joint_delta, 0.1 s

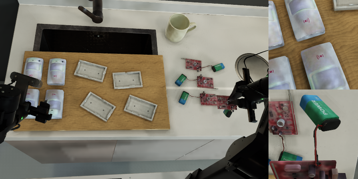R joints -37 98 98 -92 -14 60, 269 -436 142, 8 23 -97, -99 9 -6, 12. L joints -23 59 51 -38 -4 -1, 281 194 139, 64 -21 -74, -34 -94 -2, 70. Camera -5 -6 862, 40 -14 -91, -5 -99 12

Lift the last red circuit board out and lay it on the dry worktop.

R456527532495507425488 L544490531478557569499
